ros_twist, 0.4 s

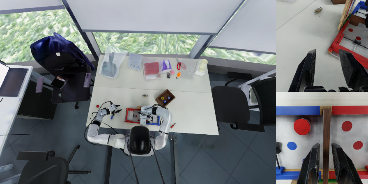R 197 -28 33, -21 1 -98, 5 100 0, 18. L 265 183 93, 41 -79 -46, -88 -47 2, 37. Camera 70 26 1122, 32 0 -95, 5 -100 1

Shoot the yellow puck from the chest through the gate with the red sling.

right_twist: {linear: {x: 0.020, y: -0.009, z: 0.075}, angular: {x: 0.01, y: 0.01, z: -0.08}}
right_gripper: {position: 0.037}
left_twist: {linear: {x: 0.000, y: 0.000, z: 0.000}, angular: {x: 0.00, y: 0.00, z: 0.00}}
left_gripper: {position: 0.036}
